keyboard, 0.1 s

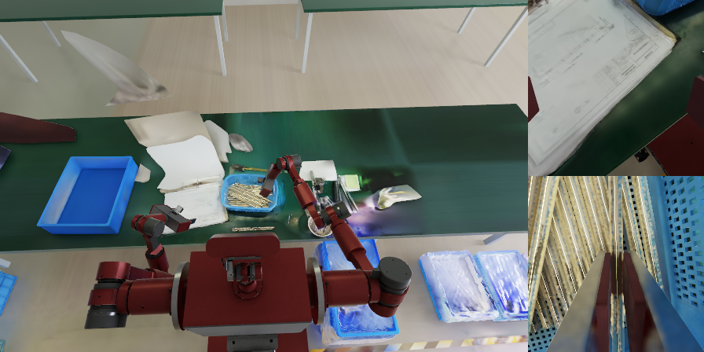R -14 1292 788, -29 95 12, 27 -4 96, 7. L -374 1157 560, 31 81 49, 84 0 -54, 92. Camera 1320, -1 83 56, 100 1 0

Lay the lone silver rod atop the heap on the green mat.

R> a2 r11 s1 i1 q1 j1 x7 L> x1
